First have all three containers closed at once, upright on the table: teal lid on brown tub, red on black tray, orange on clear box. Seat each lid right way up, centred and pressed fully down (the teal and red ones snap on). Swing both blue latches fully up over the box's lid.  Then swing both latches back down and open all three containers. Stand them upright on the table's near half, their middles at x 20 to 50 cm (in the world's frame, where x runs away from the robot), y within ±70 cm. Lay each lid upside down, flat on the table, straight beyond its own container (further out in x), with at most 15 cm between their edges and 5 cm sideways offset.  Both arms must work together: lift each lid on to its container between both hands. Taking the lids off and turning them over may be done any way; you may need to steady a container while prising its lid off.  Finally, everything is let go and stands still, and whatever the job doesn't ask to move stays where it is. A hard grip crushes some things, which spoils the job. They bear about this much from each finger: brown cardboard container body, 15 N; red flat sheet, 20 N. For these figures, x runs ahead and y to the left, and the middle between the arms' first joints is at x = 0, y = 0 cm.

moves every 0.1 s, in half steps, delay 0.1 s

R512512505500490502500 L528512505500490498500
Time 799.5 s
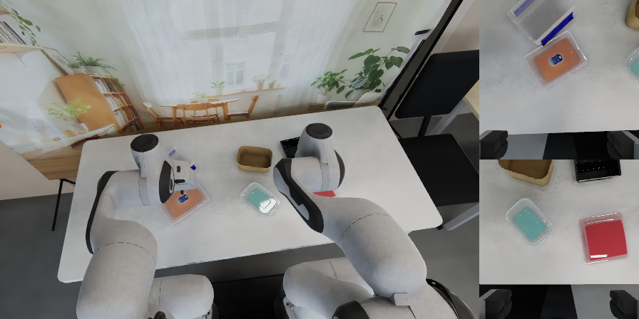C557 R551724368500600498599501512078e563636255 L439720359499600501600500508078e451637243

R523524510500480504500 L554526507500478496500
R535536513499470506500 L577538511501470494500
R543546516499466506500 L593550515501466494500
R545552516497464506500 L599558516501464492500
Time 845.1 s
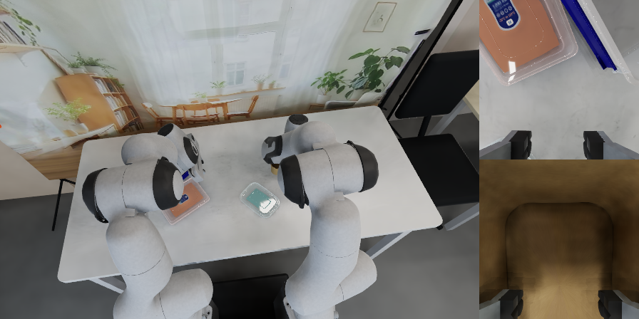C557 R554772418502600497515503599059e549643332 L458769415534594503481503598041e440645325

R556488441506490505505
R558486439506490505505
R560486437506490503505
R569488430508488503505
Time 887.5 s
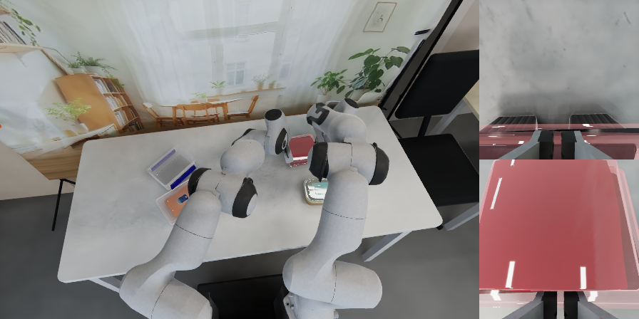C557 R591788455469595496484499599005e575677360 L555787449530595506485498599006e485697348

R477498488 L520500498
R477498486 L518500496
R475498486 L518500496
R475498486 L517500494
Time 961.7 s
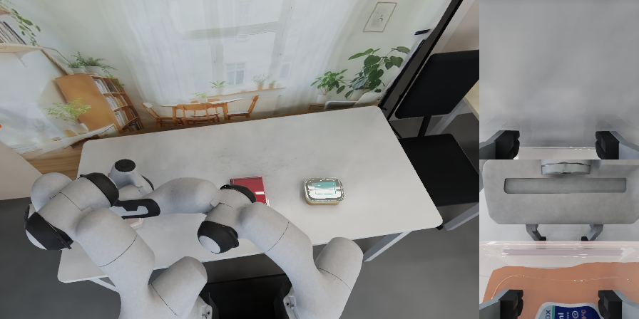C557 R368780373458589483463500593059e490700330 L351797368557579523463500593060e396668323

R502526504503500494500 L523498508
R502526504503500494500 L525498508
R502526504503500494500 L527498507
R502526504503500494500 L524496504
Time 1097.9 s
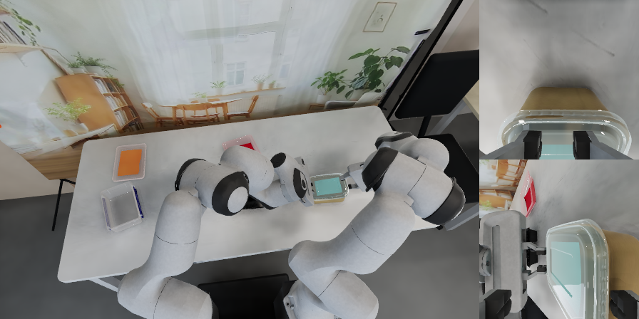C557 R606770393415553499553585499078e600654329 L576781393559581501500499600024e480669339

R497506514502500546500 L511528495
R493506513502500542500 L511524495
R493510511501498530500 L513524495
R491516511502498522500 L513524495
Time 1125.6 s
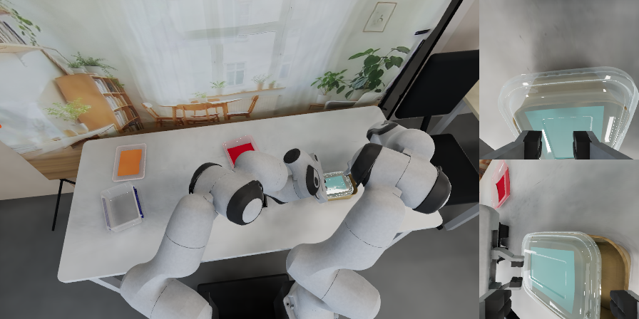C557 R615773401434574490573567511078e594655335 L590778395560580500500501600024e489673335

R499500494 L494492495
R499500494 L494492495
R499500494 L496494498
R499500494 L496496498
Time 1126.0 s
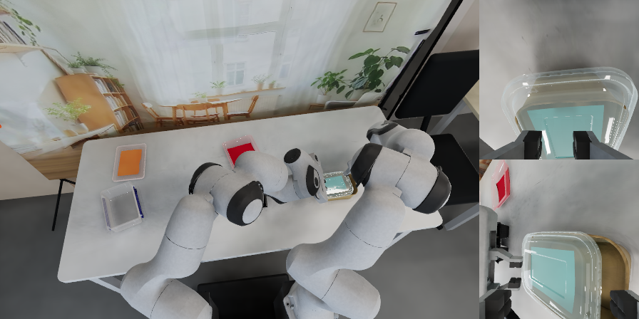C557 R615773401434574490573567511078e594655335 L589777394559581500500500600024e490672335

R499500494
R498500496
R498498496
hold
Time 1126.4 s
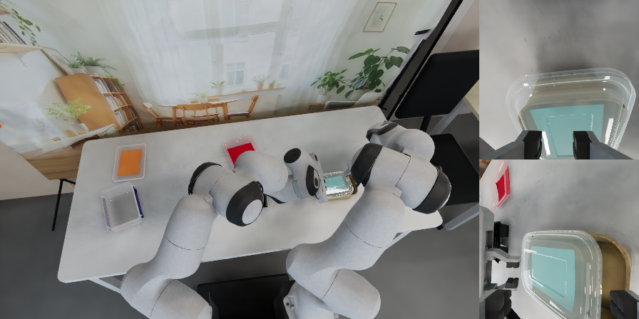C557 R615773401434574490573567511078e594655335 L589777394558581500500500600024e489671334

hold
hold
hold
hold
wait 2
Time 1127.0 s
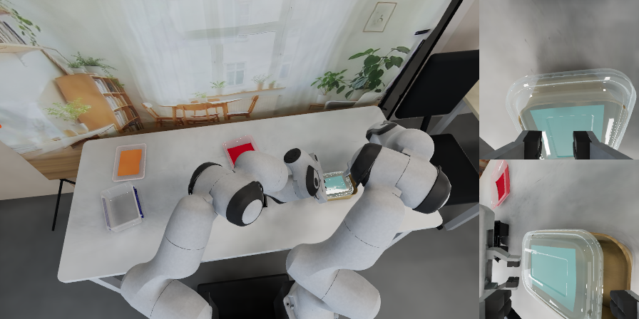C557 R615772401434574489573567511078e594655335 L589777394558581500500500600024e489671334

hold
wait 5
R500504500502500496500 L488502503500496502500
R498508500503500490500 L474502503499492506500
R496510500503502486500 L462504502499488510500
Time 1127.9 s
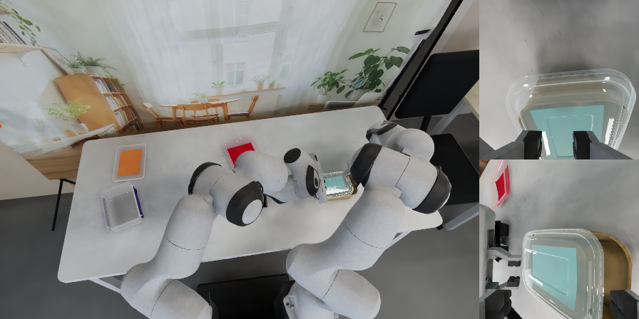C557 R615772401434575490574566511078e593654335 L589777394558581500499501600024e489671334

R492508497504502484500 L450502499499488512500
R492506497504502482500 L446498497501488514500
R492504495504500482500 L444494493500486516500
R492504495502500482500 L444492493502486516500
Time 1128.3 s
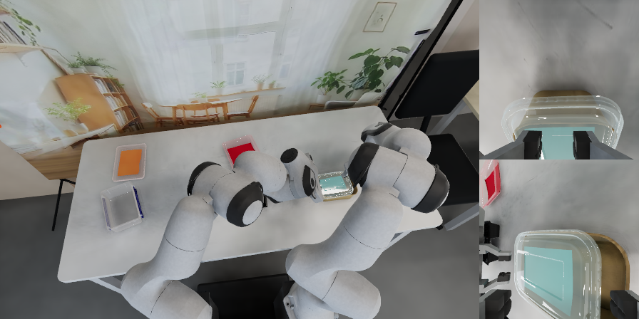C557 R614774401439579491578562511078e591653335 L584779395555583502494502600024e489670334

R493504493502502482500 L445492491502486516500
R495506493502502484500 L455502490501490514500
R495506493504502484500 L465510491501492514500
R497506494503502488500 L477520492501494512500
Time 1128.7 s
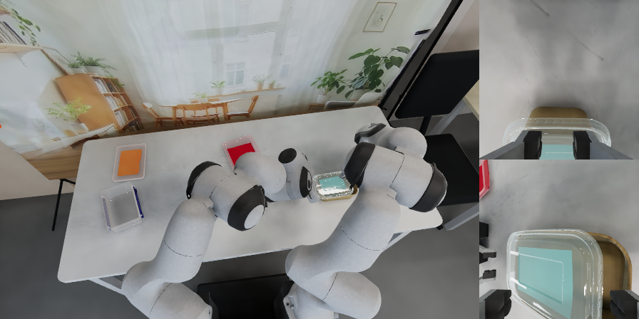C557 R613775401447584492583554512078e588651334 L577780396548588504488501599024e490666330

R496506496503500488500 L487524491501496512500
R498506496501500490500 L495526491501498510500
R498506496501500492500 L499528494499498508500
R498506498 L500532496
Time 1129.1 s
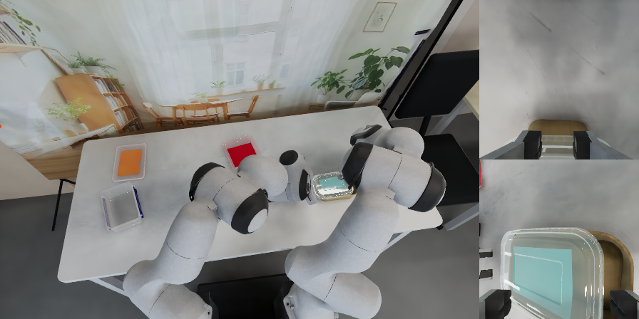C557 R612776400451587493586549513078e587649333 L575782395543590505487500599024e492666329

R500506498 L502534500
R500506498 L504534504
R500508498500502496500 L505532507
R500506500 L509524509
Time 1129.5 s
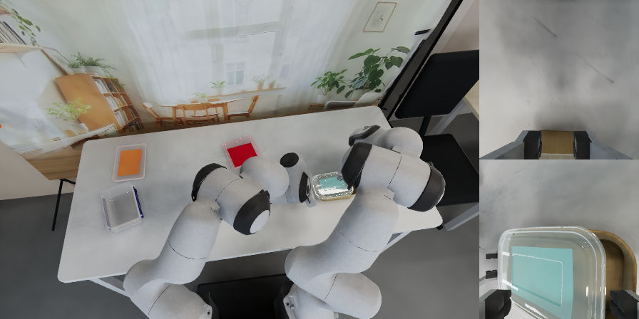C557 R612777400452587493587549513078e586649333 L574786394542591504486501599024e493667329

R498506500 L509516509
R494504499 L509512509
R492502499 L509508509
R490502499 L509508509
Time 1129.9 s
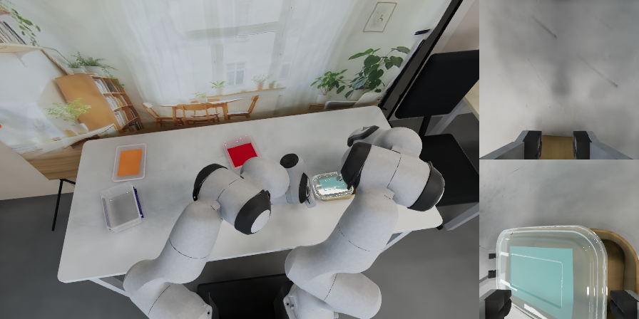C557 R611777400453588493587548512078e586649333 L574788394541591504486502599024e493669330

R488500499 L509508509
R488500499 L507508507
R490500499 L506508505
R494500501 L504504504
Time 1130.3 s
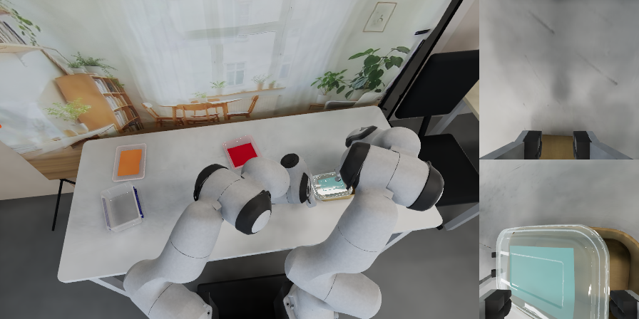C557 R610778399453588492587547512078e585649333 L575788394542591504486502599024e494669330

hold
hold
hold
hold
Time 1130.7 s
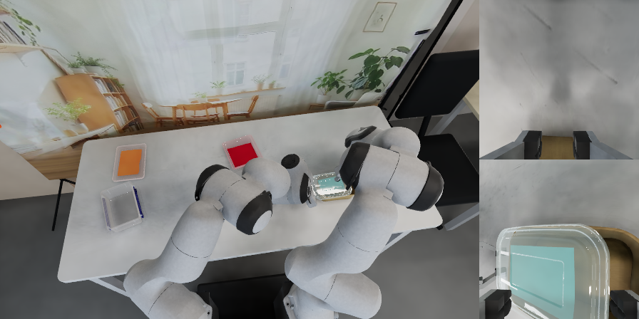C557 R610777399453588492587547512078e585648333 L575789395542591505486501599024e495670330

hold
hold
hold
R496500502
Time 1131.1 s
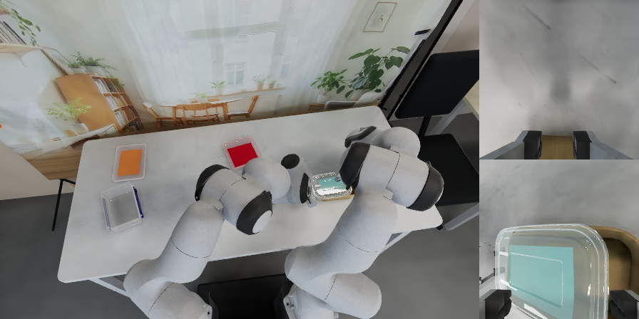C557 R610778399454588493588547512078e585648333 L575789395542591505486501599024e495670330

hold
hold
hold
hold
hold
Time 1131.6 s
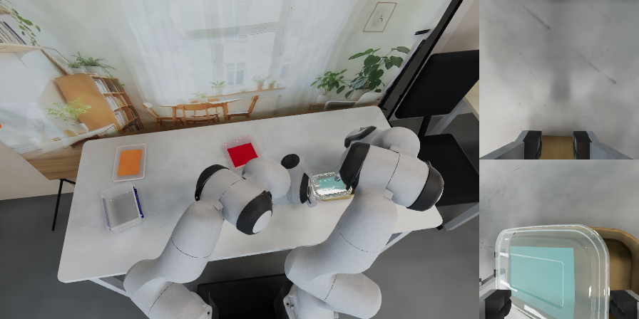C557 R609778399454588493588547512078e585648333 L575789395542591505486501599024e495670330

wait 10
R502504500
R502506500
R502510502
R504512502
R504516502
R502520502
R500520502
R498520502
R494520499
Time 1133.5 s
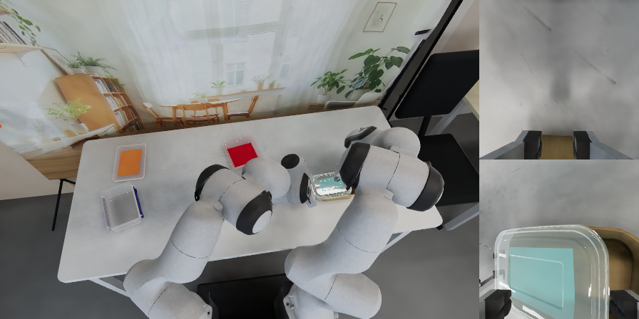C557 R609778399454588494588547511078e585648333 L575788395542591505486501599024e494670330

R492520499
R490514499500498504500
R490508499499498508500
R490502499499498512500
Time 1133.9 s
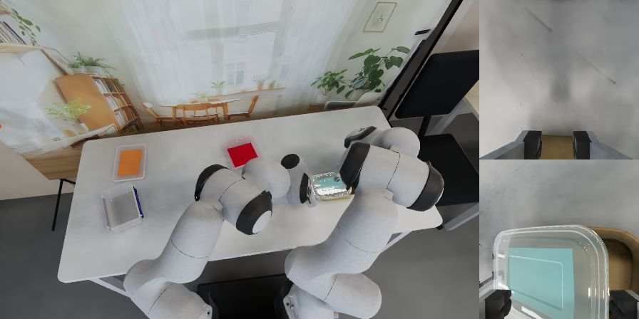C557 R609778400454588494588547511078e585648333 L575788395542591505486501599024e494670330

R490498499497498514500
R490494499496496518500
R490490499496496518500
R492484503495496528500 L504498502
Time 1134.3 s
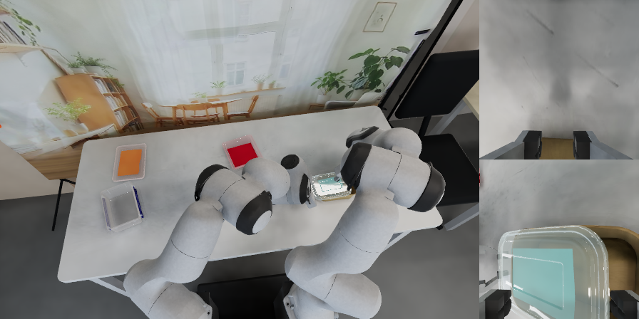C557 R609777399451587494586550510078e586648332 L575789394541591505486501599024e494670330

R494480503495496536500 L504496504
R495478506493496548500 L506496505
R499482508493496554500 L508494505
R501486510490496559500 L508492505
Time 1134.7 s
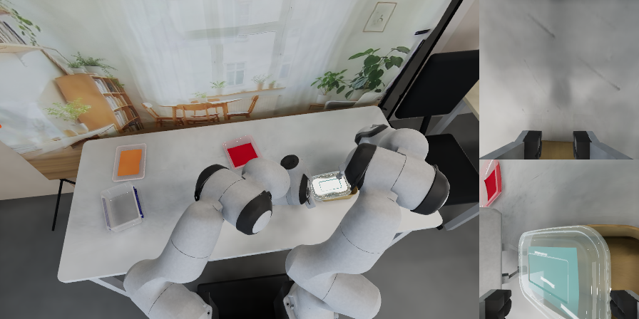C557 R608772398438578493578562509078e589649332 L574789394541591505486501599024e494670330

R503490512490494559500 L507492507
R501492512490494559500 L507492507
R501494512492494560500 L509492507
R501494512492494558500 L509492507
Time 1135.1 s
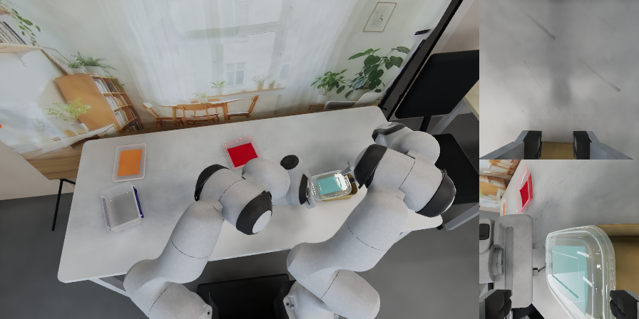C557 R609768398422562492562578507078e595654333 L574790394541591505486501599024e494670330

R501492510490494557500 L510492505
R501502510492494543500 L512490505
R499510510493494527500 L512490505
R497516508494494516500 L512490505
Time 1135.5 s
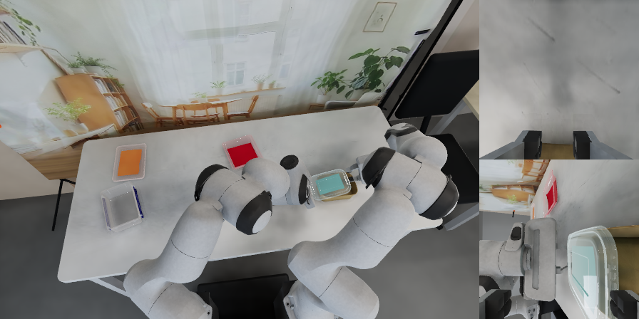C557 R610764399409540491539592505078e603662335 L573790394541591505486501599024e494670330

R495512508495494510500 L512490505
R493510505495494510500 L512490505
R494510503495494508500 L514490505
R496510504495494508500 L514490505
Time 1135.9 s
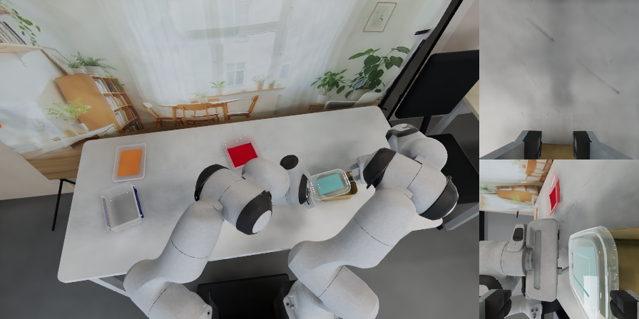C557 R610764399408537490537593505078e605664336 L573790394541591505486501599024e494670330

R496512502495494508500 L514490505
R496512502495494508500 L514490505
R496512502495494508500 L514490505
R496514502495494508500 L514490505
R494518501496494504500 L512488505
R494524501496494500500 L512488505
R494530503496494498500 L510488505
R492536503497494494500 L510486505
R492540503497494490500 L508486505
R490542501497494488500 L508486505
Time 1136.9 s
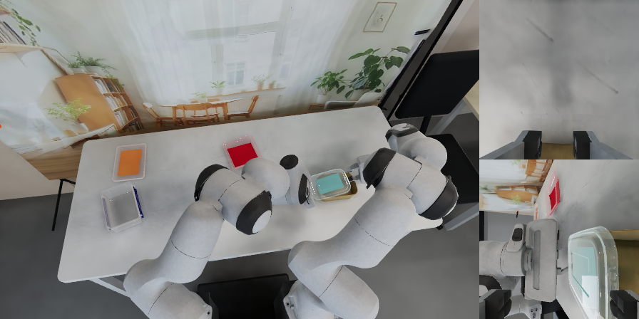C557 R610765400408538491538592505078e605664336 L573790394541591505485501599024e494670330

R488542499497492486500 L508488503
R488540495498492484500 L508488501
R487536493498492482500 L508488499
R487532491498492480500 L508486497
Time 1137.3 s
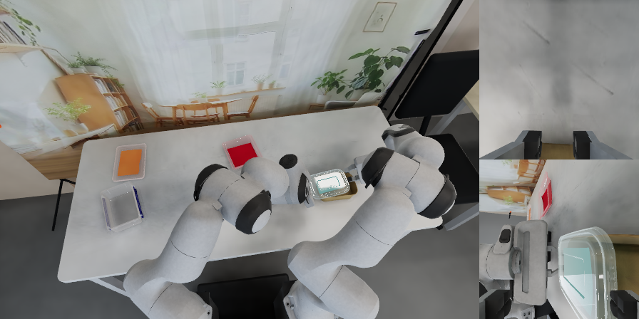C557 R610768401410543491542590506078e604664337 L573789395541591505485501599024e494670330

R485528489500492478500 L508486497
R485524487500490478500 L507488495
R489520485501490468500 L505492494
R495516485502490458500 L501494492
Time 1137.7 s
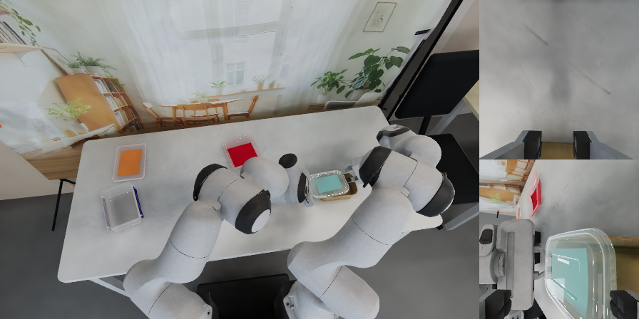C557 R609772402415551492551586506078e601662337 L572789395541591506485501599024e494669330

R495516485503492450500 L501498492
R495518485503492444500 L499500492
R494520483502494442500 L499502492
R494522481502496442500 L497504494
